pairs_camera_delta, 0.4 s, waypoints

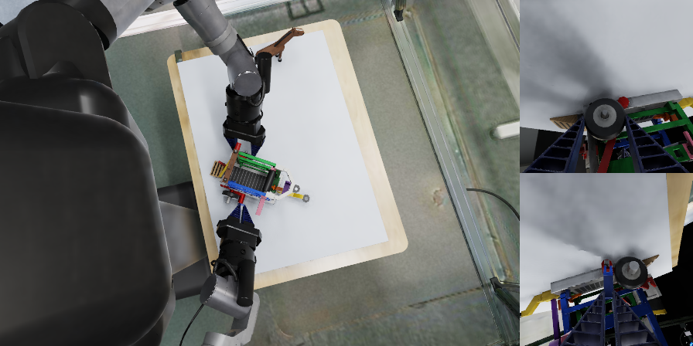R -52 99 936, 2 -57 82, -91 -35 -23, 12. L -45 -57 981, 0 64 77, 94 27 -23, 52. Camera 995, 0 -17 -99

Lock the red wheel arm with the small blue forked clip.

R: position x=+1 y=+0 z=+2 rotation rx=-0.1 ry=+0.0 rz=-0.3 grip=-12 | L: position x=+0 y=+0 z=+0 rotation rx=+0.0 ry=+0.0 rz=+0.0 grip=-40
